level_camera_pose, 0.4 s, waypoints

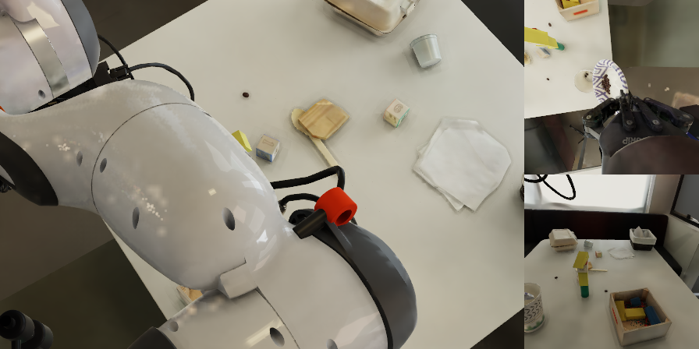R -294 884 439, -9 99 -5, -87 -10 -48, 9. Camera 1125, 0 93 37, 100 0 0
R427721360491599495413490452009

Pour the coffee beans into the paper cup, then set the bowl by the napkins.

R427721359491600495413490452009
